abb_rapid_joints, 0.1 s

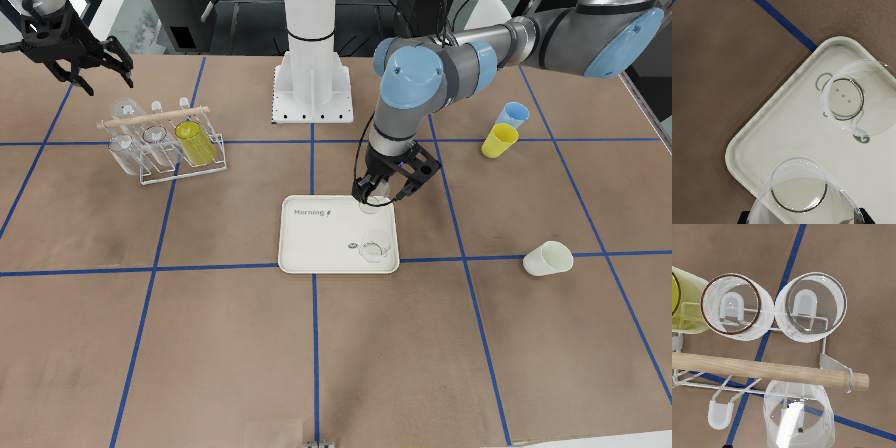R joints 31 -121 143 -72 111 49, 227 -462 216, 0 1 -100, 28 -96 -1, 83. L joints -38 -130 -97 -82 -115 -104, 471 136 141, 0 -1 -100, 67 -75 0, 72. Camera 807 4 704, -41 7 -91, 6 100 5
T_ROB_R: MoveAbsJ [31.5,-121.0,143.0,-72.4,110.9,49.3], vmax, fine, tool0;
T_ROB_R: g_MoveTo 82.7;
T_ROB_L: MoveAbsJ [-37.6,-130.3,-97.5,-82.4,-114.9,-103.6], vmax, fine, tool0;
T_ROB_L: g_MoveTo 72.0;

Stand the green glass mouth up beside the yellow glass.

T_ROB_R: MoveAbsJ [30.9,-121.5,141.9,-71.1,110.7,49.9], vmax, fine, tool0;
T_ROB_R: g_MoveTo 82.2;
T_ROB_L: MoveAbsJ [-37.7,-129.6,-96.5,-83.9,-115.0,-103.6], vmax, fine, tool0;
T_ROB_L: g_MoveTo 31.5;
